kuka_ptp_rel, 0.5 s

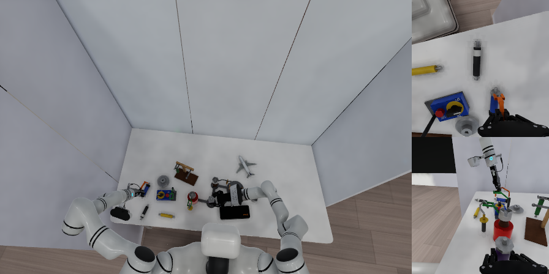R joints 33 110 -106 -42 -81 -69 70, 297 5 71, -5 84 -54, 100 6 0, 28. L joints -39 -53 177 80 50 10 27, 343 397 71, 33 -10 -94, 30 95 0, 8. Camera 27 21 1349, 46 1 -89, 1 -100 -1

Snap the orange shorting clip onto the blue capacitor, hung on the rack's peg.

R: PTP_REL {A1 0.50, A2 0.40, A3 0.26, A4 2.47, A5 0.95, A6 -0.10, A7 -1.60}
R: GRIP(0.0)
L: PTP_REL {A1 0.17, A2 0.00, A3 -0.02, A4 0.16, A5 0.00, A6 -0.15, A7 -0.07}
L: GRIP(0.0)
